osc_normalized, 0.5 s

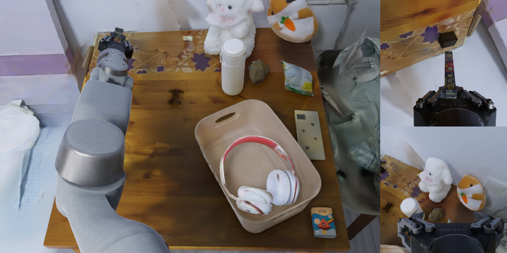R 665 -216 333, 56 9 -83, 16 -99 -1, 102. L 908 223 149, 92 -15 -35, 29 87 40, 20. Camera 65 199 878, 53 -10 -84, -29 -95 -8

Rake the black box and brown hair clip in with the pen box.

[0.000, 0.000, 0.000, 0.000, 0.000, 0.000, -1.00, 0.004, -0.004, -0.130, 0.000, 0.000, 0.000, 0.75]
